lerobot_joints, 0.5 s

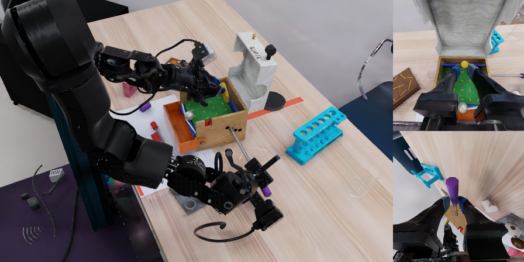R joints 13 8 36 56 65 -19 -59, 332 -218 57, 64 43 -64, -73 8 -68, 16. L joints -5 -1 38 80 -6 32 20, 353 4 134, 87 -9 -48, -11 -99 -1, 14. Camera -18 -644 771, 29 62 -73, 91 -43 0
{"right_j1.pos": 13.1, "right_j2.pos": 7.7, "right_j3.pos": 36.2, "right_j4.pos": 55.8, "right_j5.pos": 65.0, "right_j6.pos": -19.4, "right_j7.pos": -59.5, "right_grip.pos": 17, "left_j1.pos": -4.6, "left_j2.pos": -0.5, "left_j3.pos": 38.0, "left_j4.pos": 79.8, "left_j5.pos": -6.2, "left_j6.pos": 32.1, "left_j7.pos": 20.4, "left_grip.pos": 15}

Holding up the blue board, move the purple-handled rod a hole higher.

{"right_j1.pos": 10.2, "right_j2.pos": -0.2, "right_j3.pos": 31.2, "right_j4.pos": 63.0, "right_j5.pos": 65.4, "right_j6.pos": -22.3, "right_j7.pos": -53.1, "right_grip.pos": 0, "left_j1.pos": -6.1, "left_j2.pos": -0.2, "left_j3.pos": 38.0, "left_j4.pos": 78.9, "left_j5.pos": -6.3, "left_j6.pos": 31.9, "left_j7.pos": 23.0, "left_grip.pos": 0}
